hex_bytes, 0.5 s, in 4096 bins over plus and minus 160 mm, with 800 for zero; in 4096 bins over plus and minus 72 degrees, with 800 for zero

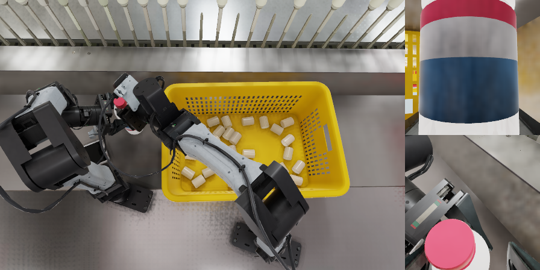R -190 642 305, -72 52 47, 56 3 83, 62. L -197 712 305, 82 49 29, -33 0 94, 60. Camera 830, 3 95 32, 100 -3 0

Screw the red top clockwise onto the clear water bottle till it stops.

8218177F89EA8037095F48017FE8007FC7FB803818
